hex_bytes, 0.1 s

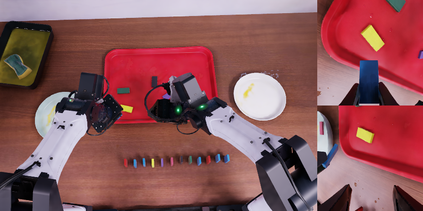R -7 805 285, -66 73 17, 75 65 11, 40. L -132 811 287, 30 91 28, 70 -41 59, 19. Camera 902, 0 93 36, 100 0 0

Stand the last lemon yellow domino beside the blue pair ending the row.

8287DA85780C80A7129527C57997E28087AA74BDC8
